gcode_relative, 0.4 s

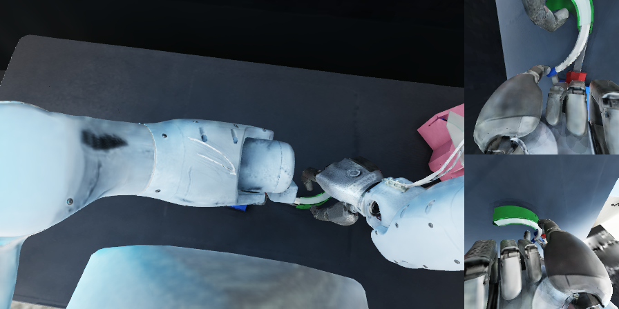R 364 -166 72, -5 19 -98, -99 -13 2, 31, tips -54 -73 198, -50 -110 198, -27 -76 98, -7 -80 92, 11 -87 83. L 426 -78 51, 24 -65 -73, -31 66 -69, 11, tips -43 87 192, -44 107 194, -22 76 100, -3 78 94, 16 85 83. Camera 201 -15 773, 33 2 -94, 5 -100 0

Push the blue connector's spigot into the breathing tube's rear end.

T1 G91 G1 X-1.6 Y-1.8 Z-2.5 A-0.1 B-1.6 C1.3 S33.4
T2 G91 G1 X0.0 Y0.0 Z0.0 A0.0 B0.0 C0.0 S0.0
